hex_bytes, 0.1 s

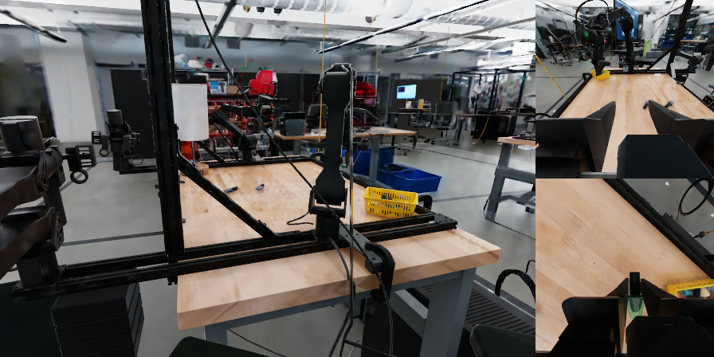R 276 230 997, 15 98 16, 83 -4 -56, 15. L 9 135 1297, 26 25 -93, -96 0 -27, 45. Camera 351, 0 27 96, 100 0 0

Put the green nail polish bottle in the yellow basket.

7449487F68537DB7AEFFF8008008008008008006C4
